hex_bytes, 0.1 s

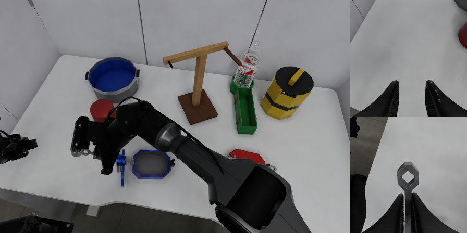R -204 553 230, -59 81 -3, -8 -2 100, 6. L -397 515 244, -13 80 59, 98 0 22, 26. Camera 716, 0 85 53, 100 0 0

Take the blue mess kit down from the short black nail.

7687FC7E97FF7A780CFFF800800800800800800BC6
